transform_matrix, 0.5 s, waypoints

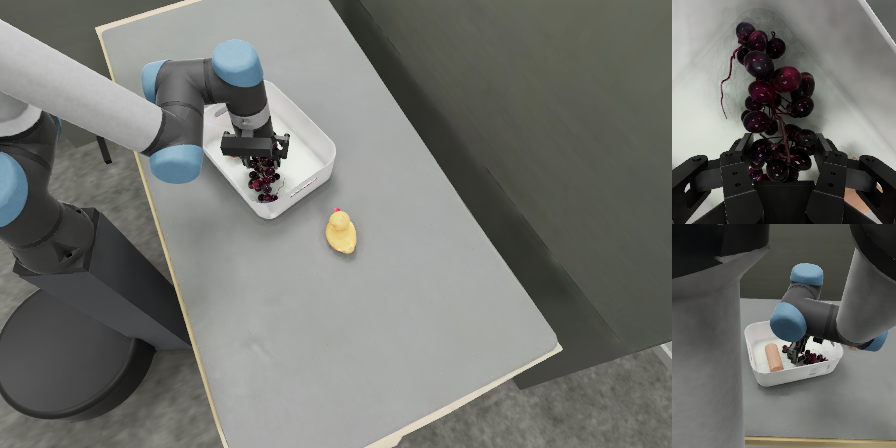R 423 151 39, 0 0 -100, -99 10 0, 52. Camera 545 -424 858, 3 45 -89, 100 -6 0
matrix: -0.103 -0.995 -0.001 0.423 -0.995 0.103 0.003 0.151 -0.003 0.001 -1.000 0.039; gripper: 0.052

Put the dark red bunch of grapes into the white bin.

matrix: -0.103 -0.995 -0.002 0.423 -0.995 0.103 0.003 0.151 -0.003 0.002 -1.000 0.036; gripper: 0.012
